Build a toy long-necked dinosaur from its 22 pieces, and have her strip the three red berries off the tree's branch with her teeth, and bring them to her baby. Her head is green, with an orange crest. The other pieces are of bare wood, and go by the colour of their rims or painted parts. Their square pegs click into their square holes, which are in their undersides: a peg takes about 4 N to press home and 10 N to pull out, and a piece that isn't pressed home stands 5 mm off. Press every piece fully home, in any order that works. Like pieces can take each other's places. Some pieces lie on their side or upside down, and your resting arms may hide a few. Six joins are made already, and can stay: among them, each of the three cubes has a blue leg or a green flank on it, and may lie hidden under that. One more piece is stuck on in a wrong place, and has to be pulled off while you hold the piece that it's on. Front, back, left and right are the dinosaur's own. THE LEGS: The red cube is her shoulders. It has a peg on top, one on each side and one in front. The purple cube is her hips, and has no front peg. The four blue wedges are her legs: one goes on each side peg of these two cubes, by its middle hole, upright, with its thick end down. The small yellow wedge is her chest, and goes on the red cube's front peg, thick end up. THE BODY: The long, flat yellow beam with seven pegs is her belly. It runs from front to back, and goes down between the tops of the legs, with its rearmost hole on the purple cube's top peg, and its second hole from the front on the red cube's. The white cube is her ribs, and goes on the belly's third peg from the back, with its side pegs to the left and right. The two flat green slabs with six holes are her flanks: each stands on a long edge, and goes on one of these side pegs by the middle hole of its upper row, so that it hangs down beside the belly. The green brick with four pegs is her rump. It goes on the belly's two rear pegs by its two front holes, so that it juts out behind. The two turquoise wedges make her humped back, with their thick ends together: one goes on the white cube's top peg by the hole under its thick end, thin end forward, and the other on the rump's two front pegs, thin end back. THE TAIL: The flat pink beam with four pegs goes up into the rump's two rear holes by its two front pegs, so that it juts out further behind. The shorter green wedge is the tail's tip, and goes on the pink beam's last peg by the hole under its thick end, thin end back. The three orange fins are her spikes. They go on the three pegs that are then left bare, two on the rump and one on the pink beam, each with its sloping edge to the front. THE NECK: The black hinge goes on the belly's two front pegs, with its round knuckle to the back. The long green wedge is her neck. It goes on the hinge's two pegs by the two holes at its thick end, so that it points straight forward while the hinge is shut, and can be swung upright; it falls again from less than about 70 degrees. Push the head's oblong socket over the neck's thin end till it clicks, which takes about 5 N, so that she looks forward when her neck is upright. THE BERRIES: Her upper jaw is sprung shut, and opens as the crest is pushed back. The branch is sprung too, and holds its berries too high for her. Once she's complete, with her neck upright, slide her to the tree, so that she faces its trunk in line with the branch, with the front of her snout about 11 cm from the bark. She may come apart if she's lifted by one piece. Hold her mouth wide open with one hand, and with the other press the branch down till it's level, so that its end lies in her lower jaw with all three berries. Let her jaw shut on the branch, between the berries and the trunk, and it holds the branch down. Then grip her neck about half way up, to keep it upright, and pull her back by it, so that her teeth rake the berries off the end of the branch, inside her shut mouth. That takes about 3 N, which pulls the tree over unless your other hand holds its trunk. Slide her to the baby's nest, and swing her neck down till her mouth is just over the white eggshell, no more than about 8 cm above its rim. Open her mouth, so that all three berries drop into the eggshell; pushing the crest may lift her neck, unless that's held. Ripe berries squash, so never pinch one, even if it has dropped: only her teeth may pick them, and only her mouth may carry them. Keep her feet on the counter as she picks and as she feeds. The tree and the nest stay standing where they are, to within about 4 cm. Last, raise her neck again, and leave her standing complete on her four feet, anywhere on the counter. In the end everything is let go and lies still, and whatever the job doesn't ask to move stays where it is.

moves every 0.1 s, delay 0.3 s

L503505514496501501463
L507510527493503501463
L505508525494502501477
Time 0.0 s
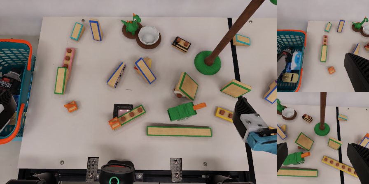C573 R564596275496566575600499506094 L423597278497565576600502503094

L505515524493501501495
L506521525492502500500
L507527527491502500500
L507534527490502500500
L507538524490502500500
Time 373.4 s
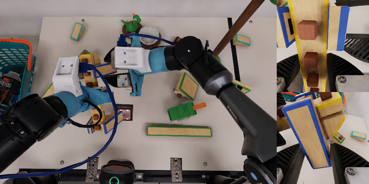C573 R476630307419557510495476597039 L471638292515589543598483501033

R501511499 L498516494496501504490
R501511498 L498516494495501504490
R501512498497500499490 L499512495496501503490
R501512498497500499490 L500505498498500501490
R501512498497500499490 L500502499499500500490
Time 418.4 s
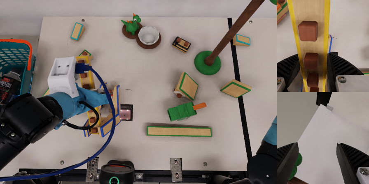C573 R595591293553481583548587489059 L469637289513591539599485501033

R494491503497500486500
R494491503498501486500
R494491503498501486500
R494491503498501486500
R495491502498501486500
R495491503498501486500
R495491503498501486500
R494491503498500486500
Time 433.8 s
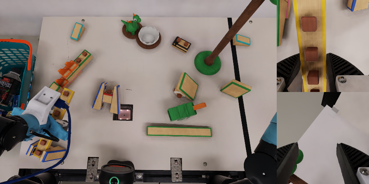C573 R593589294551477583558580487059 L436661273499598521591510459033

L505513510
L505513509
L505513509
L504513508
L504513507
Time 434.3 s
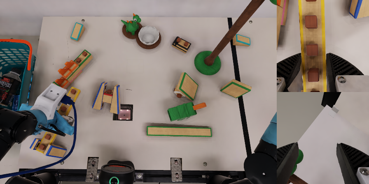C573 R593589294551477583558580487059 L438665276499598521591510459032

L503511505
L503511504
L503511504
L503511504
L502509503
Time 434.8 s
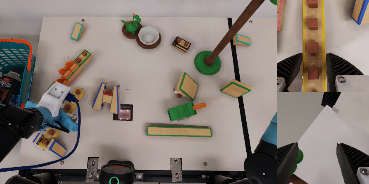C573 R593589294551477583558580487059 L439669279499598522591510459032

L502508501
L502507501
L502507501
L502507501
L502507501
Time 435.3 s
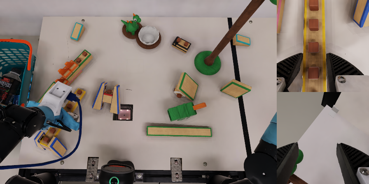C573 R593589294551477583558580487059 L439670279499598522591510459032

L502507501
L502507501
L502507501
L502507501
L502507501
L502507501
L502507501
L502507501
L502507501
L502507501
L502507501
L502505501500500500490
L502502501
L502502500500500499520
L502503500500500499520
L501503501500500500514
L501502501
L502502501
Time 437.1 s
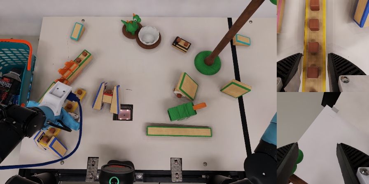C573 R593589294551477583558580487059 L439670279498598522591510459049

L502502501
L501502502
L501502502
L501502502
L501502502
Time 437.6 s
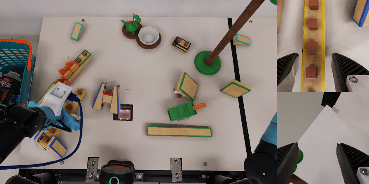C573 R593589294551477583558580487059 L439671279499598521591510459051

L501501502
L501501502
L501501502
L501501502
L501501502
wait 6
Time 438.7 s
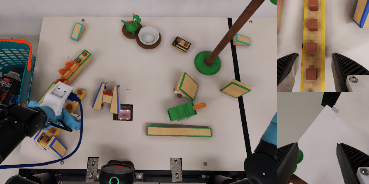C573 R593589294551477583558580487059 L440671280499598522591510459051

hold
L499489496
L498477494
L499461491
L501448491501500499500
L513444497503498497540
L524444504505497496540
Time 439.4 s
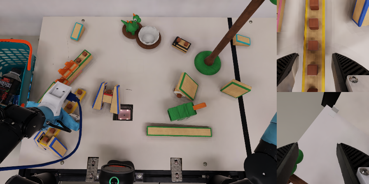C573 R593589294551477583558580487059 L439666278498598521591510460051

L535449511504495495528
L540453516503493494509
L540471518500493496500
L538487518497493497500
L533497517496494499500
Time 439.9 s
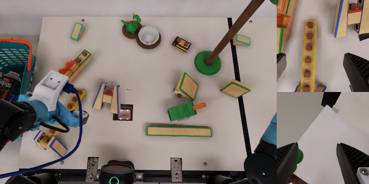C573 R593589294551477583558580487059 L450645282504596528593507464093

L530506517495495500500
L528513516494495501500
L525515515494496501500
L518510510496497501500
L515508508497498500500
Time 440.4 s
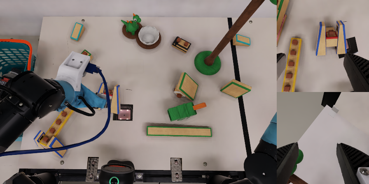C573 R593589294551477583558580487059 L466646291503598522596503472093

L513508507498498500500
L513508507498498500500
L512507507498499500500
L511505506
L510503506499499499500
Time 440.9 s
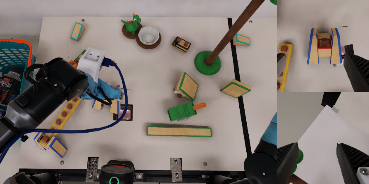C573 R593589294551477583558580487059 L470651294500599516597504475093

L509501505
L509501505
L509501504499499499500
L509501503
L508498502
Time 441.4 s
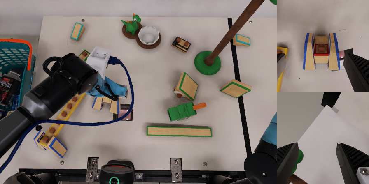C573 R593589294551477583558580487059 L472655296498599514597505476093

L506496501
L505495501
L504495500
L504496500
L504496500
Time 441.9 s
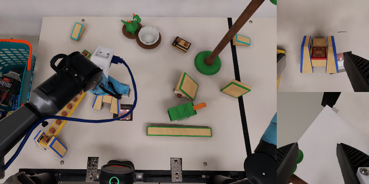C573 R593589294551477583558580487059 L474656297498599513597505476093

L504496500
L504495500
L504495500
L503496499
L502497499
L502497499
L502497499
L502497499
L502497499
L501498499
L500498499
hold
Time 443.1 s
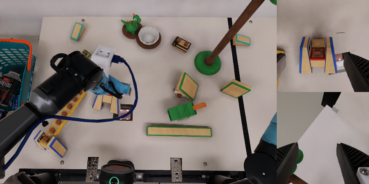C573 R593589294551477583558580487059 L475656297499599514597504476093

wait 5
L500508500
L501515501
L501519502
L502521503
L501518503
L501515503
L500514503
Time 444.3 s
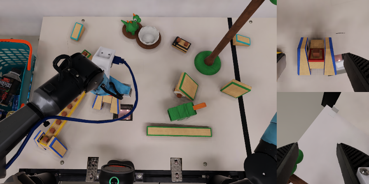C573 R593589294551477583558580487059 L475659297499599514597504476093

L500515503
L500515503
L499515503
L499513502
L499510502
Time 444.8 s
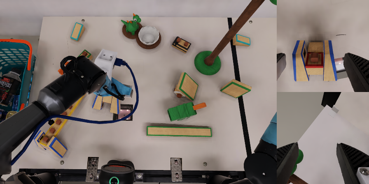C573 R593589294551477583558580487059 L476663298500599514597504476093

L498508502
L498507502501499500460
L498507502501499500460
L498506501500500500460
L498505501500500500460
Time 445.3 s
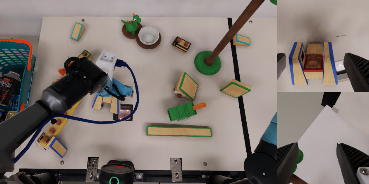C573 R593589294551477583558580487059 L476665298500599514597503476075

L498506501500500500460
L498506501500500500460
L498505502
L498505502
L498506501
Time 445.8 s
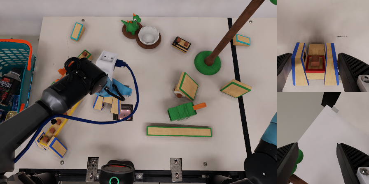C573 R593589294551477583558580487059 L476664298500599513597504477071

L498506501
L498505502
L498505502
L498506501
L498505501
L498505502
L498506502
L498506501
L498505501
L498505502
L498504501
L500501500
L500500500
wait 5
L500494500
L500487500
L500477500
L500469500
L500476500
L500486500
L500494499
L500497499
L500497500
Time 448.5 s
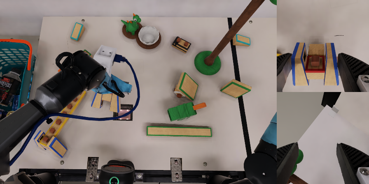C573 R593589294551477583558580487059 L476657298500599513597503478071

L500497500
L500496500
L500496500
L500497500
L501497500
L501497500
L501496501
L500496501
L501488502506501496490
L501479503511502493490
L501471506517504490490
L503467508520504488490
L503466509522505488490
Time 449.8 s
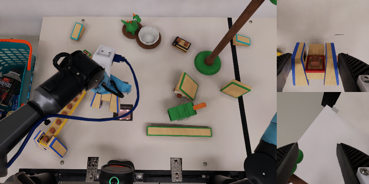C573 R593589294551477583558580487059 L476654298502599516597502478071

L503465510523505488490
L502465511524505489490
L502465512524505489490
L503465512524506489490
L503465511524506489490
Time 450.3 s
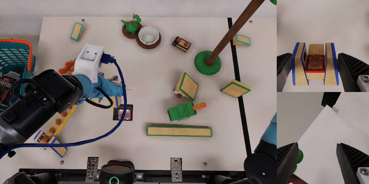C573 R593589294551477583558580487059 L477641300520588544596492472071

L502465512525505489490
L501466512525505490490
L501467513526505490490
L501468513526505490490
L502472513526506491490
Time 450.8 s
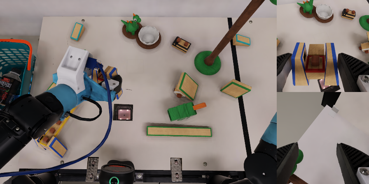C573 R593589294551477583558580487059 L477631303534570563592488464071

L502474512527507492490
L502482513527508493490
L502488514527509494490
L503504514520511496490
L505520513514512499490
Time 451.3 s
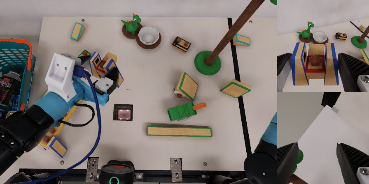C573 R593589294551477583558580487059 L477624309545543578588492454071

L505529511510511500490
L505534508505510502490
L504535506502509503490
L504533505500508503490
L504523503500507502490
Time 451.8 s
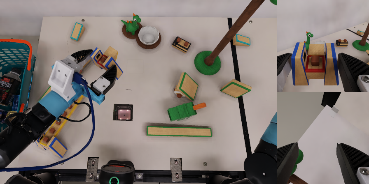C573 R593589294551477583558580487059 L477634315554530578582501443071

L503519502500505501490
L503516501500504500490
L503515501500504500490
L503513500500504500490
L503510500500503500490
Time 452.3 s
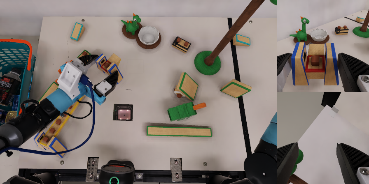C573 R593589294551477583558580487059 L477647316558536573578502437071

L503507500
L503504501501503499490
L502503501501502499490
L502503501
L503502502502502499490
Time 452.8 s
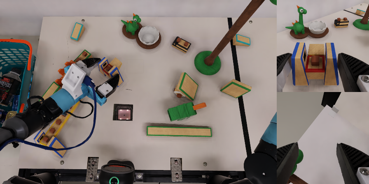C573 R593589294551477583558580487059 L477654316559540570576502435071

L503500501502502498490
L502497502502501498490
L502494502502501498490
L502493501503501498490
L502493501503501498490
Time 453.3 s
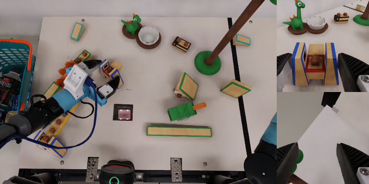C573 R593589294551477583558580487059 L477657316559542569576501435071

L502494501503501498490
L502494501502501498490
L502493501502501498490
L502494501502501497490
L502494501503501498490
L502493501503501498490
L503494501502501498490
L502494501502501498490
L502494501502501498490
L503494501503501498490
L503494501503501498490
L503493501502501498490
L503494501502501497490
L502494501502501497490
L502493501502501498490
L503494501502501498490
L503494501502501498490
L503494501502501498490
L503494501502501498490
L503494501502501498490
L502496501
L500499500500500500490
L499502500
L498503500
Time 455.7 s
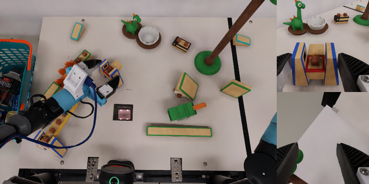C573 R593589294551477583558580487059 L477656316560540569575502434071

L498503500
L498503500
L498503500
L498503500
L498503500
L498503500
L498502500
L499502500
L499502500
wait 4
L500503500501501500490
L502504501502501499490
L502504501502501498490
L502501500502501498490
L501501500
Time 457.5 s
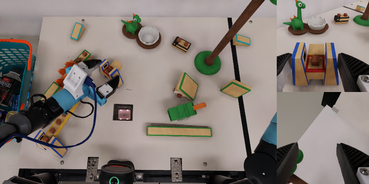C573 R593589294551477583558580487059 L477658317560541569575502434071

L501502499
hold
hold
L500501498
L500501498
